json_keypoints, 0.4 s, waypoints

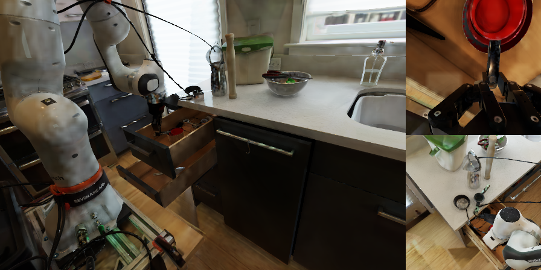R 401 214 -100, -11 13 -99, -74 -67 0, 18. Camera -64 -567 365, 61 61 -51, 65 -75 -13
{"arm": {"points": [414.9, 198.8, 18.4, 415.5, 226.8, -99.8, 387.4, 201.6, -99.9]}}

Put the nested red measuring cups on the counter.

{"arm": {"points": [414.6, 198.5, 56.4, 408.5, 220.7, -61.8, 393.6, 207.3, -61.8]}}
